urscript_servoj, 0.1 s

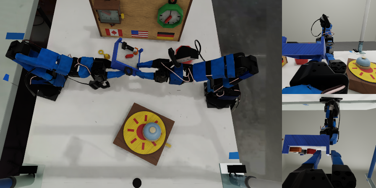R joints 6 -22 57 -34 93, -1 -25 161, 3 100 -1, -100 3 0, 19. L joints -13 -23 62 -40 -87, -11 33 155, -1 -100 1, -100 1 0, 6. Camera -258 -45 623, 37 2 -93, 7 -100 0
servoj([0.1030, -0.3770, 0.9889, -0.6009, 1.6197]) # right
rq_move(212) # right
servoj([-0.2218, -0.3973, 1.0836, -0.6948, -1.5180]) # left
rq_move(242) # left

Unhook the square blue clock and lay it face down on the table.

servoj([0.0764, -0.3287, 0.9431, -0.5986, 1.6117]) # right
rq_move(231) # right
rq_move(255) # left
